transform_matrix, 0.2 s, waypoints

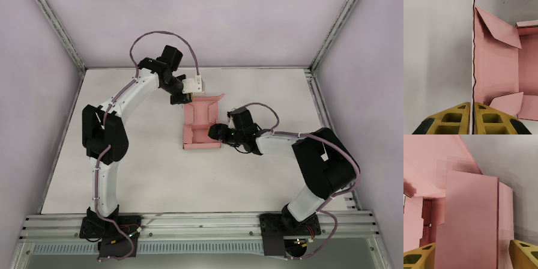R 337 -69 49, 45 55 -70, 2 -79 -62, 56. L 444 35 151, 20 -48 -85, -98 -3 -22, 1. Camera -112 -3 852, 49 -1 -87, -1 -100 0
right matrix: 0.891 0.016 0.453 0.337 -0.268 -0.788 0.555 -0.069 0.366 -0.616 -0.698 0.049; gripper: 0.056
left matrix: -0.080 -0.976 0.203 0.444 -0.877 -0.028 -0.480 0.035 0.474 -0.216 -0.854 0.151; gripper: 0.001

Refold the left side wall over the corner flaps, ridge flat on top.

right matrix: 0.892 0.010 0.451 0.333 -0.267 -0.795 0.545 -0.072 0.364 -0.607 -0.707 0.045
left matrix: -0.091 -0.973 0.212 0.438 -0.870 -0.026 -0.492 0.034 0.484 -0.229 -0.845 0.161; gripper: 0.000
